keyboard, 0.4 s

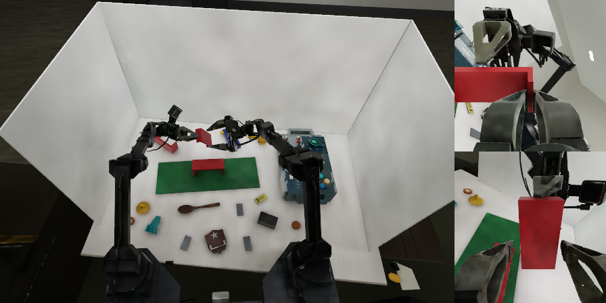R -66 840 656, -95 33 1, -12 -38 92, 66. L -120 801 637, 93 -17 -32, -30 -86 -40, 6. Camera 1059, 0 82 57, 100 -1 0

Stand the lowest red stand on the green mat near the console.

R> a8 f3 w1 L> x6
